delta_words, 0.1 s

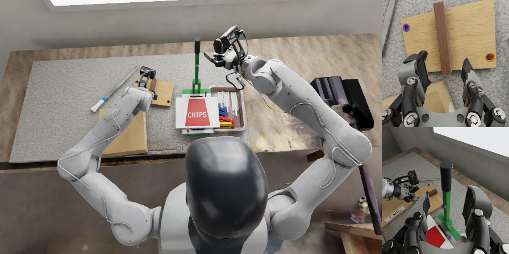R 70 639 541, -77 18 61, 63 8 78, 54. L -212 916 515, 0 81 59, 95 18 -24, 50. Camera 1015, -1 94 34, 100 1 0

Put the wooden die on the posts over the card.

R right 0 open 1 L left 7 down 13 away 18 tipnear 6 ccw 6 tipright 8 close 1
